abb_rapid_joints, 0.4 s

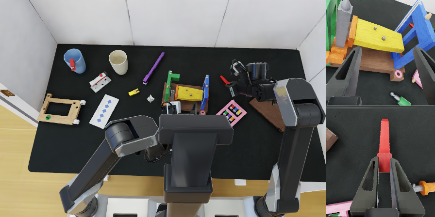R joints 6 121 -64 -14 14 -22, 473 -238 52, 54 33 -77, 52 -85 -1, 17. L joints -60 131 -46 -75 45 -28, 343 -35 126, 92 -26 -30, -13 -91 39, 69. Camera -30 40 968, 39 1 -92, 1 -100 -1
T_ROB_R: MoveAbsJ [5.6,120.7,-64.1,-14.3,14.4,-21.7], vmax, fine, tool0;
T_ROB_R: g_MoveTo 17.1;
T_ROB_L: MoveAbsJ [-60.3,130.8,-46.5,-75.2,44.8,-27.9], vmax, fine, tool0;
T_ROB_L: g_MoveTo 69.1;

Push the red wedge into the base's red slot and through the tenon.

T_ROB_R: MoveAbsJ [2.6,115.8,-74.3,12.6,26.4,-46.1], vmax, fine, tool0;
T_ROB_R: g_MoveTo 0.0;
T_ROB_L: g_MoveTo 69.6;
